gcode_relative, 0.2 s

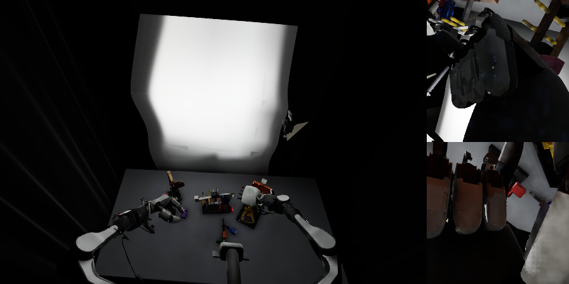R 552 -174 59, 1 0 -100, -47 -89 0, 32, tips 31 104 75, 33 46 80, 25 75 10, 40 75 -2, 55 74 -17. L 406 189 169, -6 -99 13, 88 -11 -46, 44, tips 33 -109 71, 34 -39 74, 16 -73 11, 30 -72 -4, 44 -72 -18. Camera -44 45 1166, 68 1 -73, 5 -100 3

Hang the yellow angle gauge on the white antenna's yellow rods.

T1 G91 G1 X1.2 Y-0.3 Z-12.8 A0.1 B0.0 C0.0 S38.3
T2 G91 G1 X0.0 Y0.0 Z0.0 A0.0 B0.0 C0.0 S42.4
